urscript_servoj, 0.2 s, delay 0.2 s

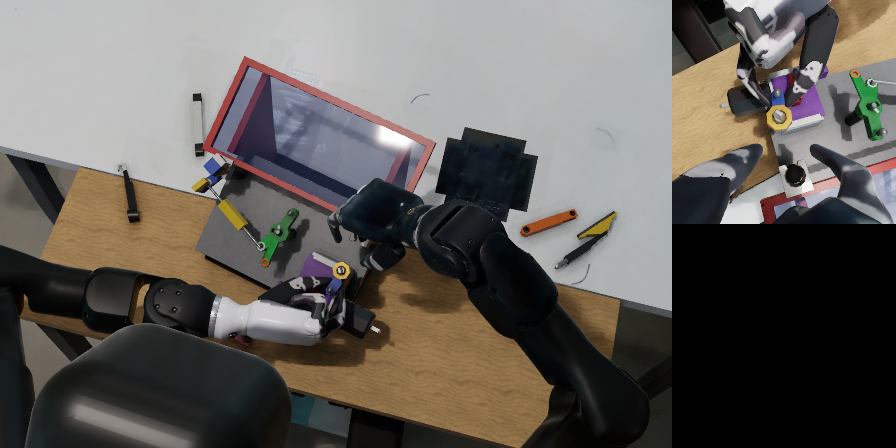R joints -71 -36 48 -1 -7 -2 51, 431 -21 209, -12 18 -98, 41 91 12, 36, tips 2 87 169, 1 142 182, -12 97 120, -32 101 120, -51 103 119. L joints -54 43 -79 -20 123 4 3, 405 -9 138, 93 -36 -12, -37 -93 -8, 12, tips -13 112 155, -13 153 160, 5 116 106, 20 117 104, 41 119 105. Camera -16 -147 1315, 39 13 -91, 31 -95 0
servoj([-1.2463, -0.6259, 0.8425, -0.0203, -0.1232, -0.0295, 0.8906]) # right
rq_move(152) # right
set_thumb([0.002, 0.087, 0.169]) # right
set_index([0.001, 0.142, 0.182]) # right
set_middle([-0.012, 0.097, 0.120]) # right
set_ring([-0.032, 0.101, 0.120]) # right
set_little([-0.051, 0.103, 0.119]) # right
servoj([-0.9457, 0.7423, -1.3717, -0.3556, 2.1488, 0.0701, 0.0511]) # left
rq_move(221) # left
set_thumb([-0.013, 0.112, 0.155]) # left
set_index([-0.013, 0.153, 0.160]) # left
set_middle([0.005, 0.116, 0.106]) # left
set_ring([0.020, 0.117, 0.104]) # left
set_little([0.041, 0.119, 0.105]) # left

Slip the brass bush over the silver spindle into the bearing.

rq_move(137) # right
set_thumb([0.002, 0.088, 0.169]) # right
servoj([-0.9494, 0.7239, -1.3686, -0.2896, 2.1587, 0.1060, 0.1012]) # left
rq_move(255) # left
